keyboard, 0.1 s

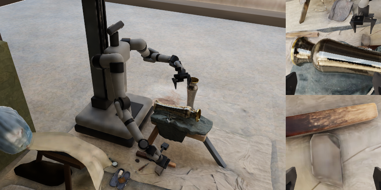R 118 1287 1100, 25 90 37, 83 0 -56, 83. L 267 929 1457, -7 45 -89, -93 30 23, 82. Base. Camera 1372, 0 56 83, 100 0 0

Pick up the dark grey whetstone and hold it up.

R> a1 f3 s1 x1 L> d1 s1 x2
